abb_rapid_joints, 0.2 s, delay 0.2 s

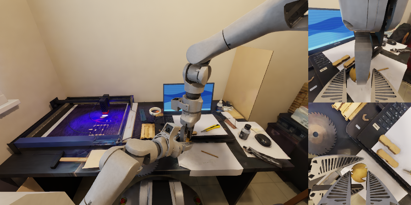R joints 39 -21 -139 -93 132 -58 -6, 212 -128 104, 0 0 -100, 70 -71 0, 44. L joints 93 12 31 -137 1 61 -15, 214 -123 97, 62 -63 -47, -71 -70 0, 74. Base. Camera -237 25 571, 87 1 -49, 0 -100 -2
T_ROB_R: MoveAbsJ [39.0,-20.7,-139.0,-93.3,131.6,-57.8,-5.9], vmax, fine, tool0;
T_ROB_R: g_MoveTo 44.4;
T_ROB_L: MoveAbsJ [92.5,12.5,30.9,-136.8,0.7,60.6,-15.0], vmax, fine, tool0;
T_ROB_L: g_MoveTo 74.0;
Set_base [0.0,0.0,0.0];

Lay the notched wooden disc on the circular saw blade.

T_ROB_R: g_MoveTo 37.8;
T_ROB_L: MoveAbsJ [92.5,12.5,30.9,-136.7,0.6,60.6,-14.9], vmax, fine, tool0;
T_ROB_L: g_MoveTo 49.1;
Set_base [0.0,-0.1,0.0];
